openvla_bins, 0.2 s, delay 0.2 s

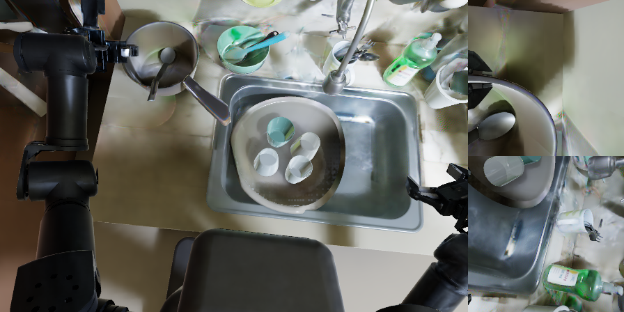R 475 35 760, -24 -61 76, 96 -27 9, 107. L -293 -304 881, 32 -31 90, 95 18 -27, 7. Camera 985, 2 -27 -96

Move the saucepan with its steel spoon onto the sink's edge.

128 128 128 128 128 128 255 128 126 137 128 126 115 0
